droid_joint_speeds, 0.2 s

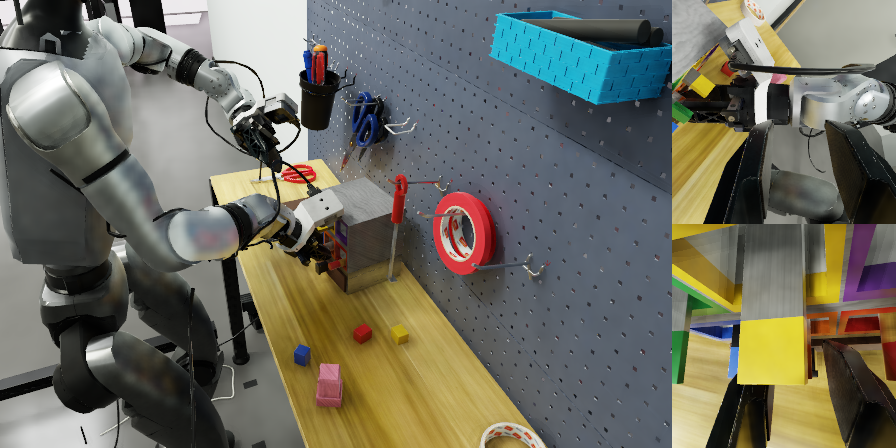R joints -41 -12 47 22 65 23 -29, 319 23 64, 61 37 -70, 26 -93 -26, 27. L joints -36 76 -48 -5 -94 22 -41, 244 76 215, 22 -93 -30, -59 -38 72, 32. Camera 162 -711 605, 20 81 -55, 97 -24 0

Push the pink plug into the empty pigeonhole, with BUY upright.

[0.01, -0.01, 0.01, -0.02, -0.02, -0.01, -0.01, 0.65, 0.00, 0.00, 0.00, 0.00, 0.00, 0.00, 0.00, 0.61]
